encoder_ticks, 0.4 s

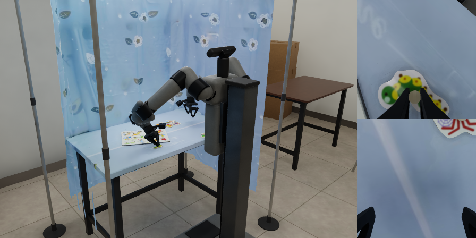R joints -40 42 -42 -89 -25 46 -78, 514 -269 81, 0 0 -100, 94 -33 0, 88. L joints -31 49 -47 -90 -14 -29 -80, 359 141 19, -37 -33 -87, -67 74 0, 11. Camera -1060 1173 820, 72 -61 -34, -65 -76 0
1589,2529,1566,1033,1768,2568,1161,88,1701,2605,1511,1019,1889,1723,1141,11

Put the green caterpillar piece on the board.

1589,2529,1566,1033,1768,2568,1161,90,1686,2601,1489,1034,1890,1720,1156,29
